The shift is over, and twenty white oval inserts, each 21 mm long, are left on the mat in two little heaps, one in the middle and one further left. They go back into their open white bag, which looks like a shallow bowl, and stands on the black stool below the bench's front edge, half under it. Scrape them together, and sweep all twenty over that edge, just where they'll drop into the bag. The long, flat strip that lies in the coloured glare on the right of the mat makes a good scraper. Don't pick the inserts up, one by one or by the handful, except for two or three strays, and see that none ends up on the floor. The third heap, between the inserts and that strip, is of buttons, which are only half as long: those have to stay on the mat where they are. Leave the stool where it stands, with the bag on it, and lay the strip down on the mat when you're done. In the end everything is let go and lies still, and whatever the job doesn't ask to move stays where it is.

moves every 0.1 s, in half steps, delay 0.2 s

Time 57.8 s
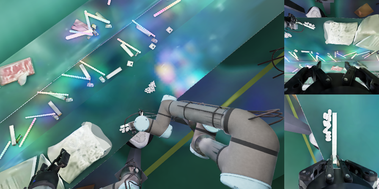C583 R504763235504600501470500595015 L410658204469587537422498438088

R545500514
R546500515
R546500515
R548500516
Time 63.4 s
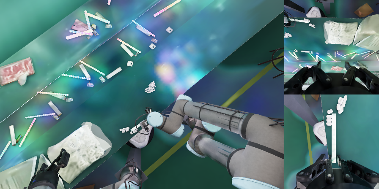C583 R517764240500600501446500584026 L410658204469587537422498438088

R500504500
R500504500
R500504500
R500506500
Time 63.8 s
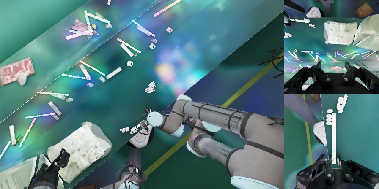C583 R517764240500600501446500584026 L410658204469587537422498438088

R501506498
R500500500
hold
hold
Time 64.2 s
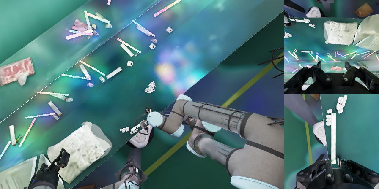C583 R517764240500600501446499584027 L410658204469587537422498438088

hold
hold
R502498497
R504498498
R504498498
R502498497
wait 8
